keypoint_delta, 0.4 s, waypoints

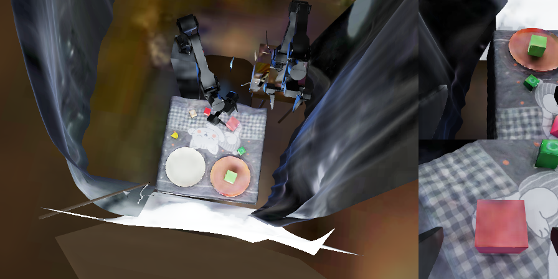R 106 1358 369, 55 72 -42, -64 3 -77, 85. L 309 1140 350, -12 61 -78, -99 0 16, 85. Camera 1439, 0 98 19, 100 0 0

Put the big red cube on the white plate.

R515551484499495484501493497 L500500500496501500505501499
